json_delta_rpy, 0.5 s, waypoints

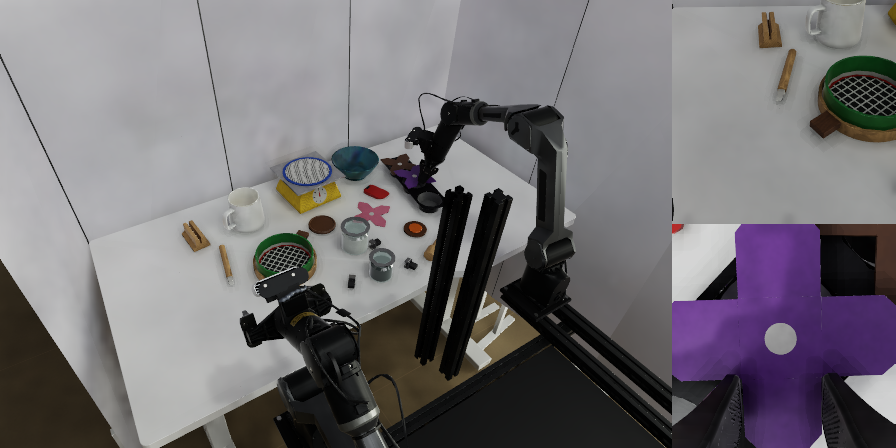R 429 -311 57, 23 15 -96, 57 -82 1, 35. L 110 308 205, 87 -2 -48, -2 -100 0, 100. Camera -393 497 848, 64 -40 -66, -53 -85 0

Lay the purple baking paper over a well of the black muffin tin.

{"right": {"position": {"x": -1.4, "y": 2.0, "z": -14.0}, "rotation": {"roll": 0.4, "pitch": 0.6, "yaw": -0.3}, "grip": 0.32}, "left": {"position": {"x": 0.0, "y": -0.1, "z": 0.1}}}
